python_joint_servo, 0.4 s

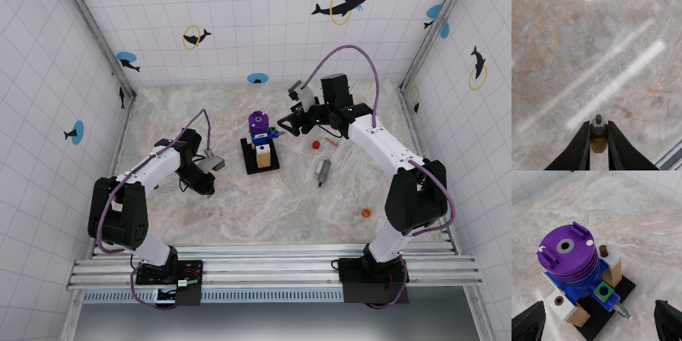R joints 21 97 81 -25 -33 -14, 410 -65 236, 43 73 -54, 80 -58 -16, 75. L joints -14 90 57 -55 19 23, 248 190 71, -3 -32 -95, -60 -75 27, 12. Camera -174 2 945, 49 4 -87, 0 -100 -4
right.servo_j([0.358, 1.692, 1.417, -0.430, -0.579, -0.240])
right.gripper.move(0.075)
left.servo_j([-0.251, 1.571, 0.998, -0.957, 0.327, 0.402])
left.gripper.move(0.012)

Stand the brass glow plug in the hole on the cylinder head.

right.servo_j([0.193, 1.595, 1.244, -0.283, -0.980, -0.550])
right.gripper.move(0.074)
left.servo_j([-0.204, 1.479, 1.140, -0.659, 0.846, 0.578])
left.gripper.move(0.005)
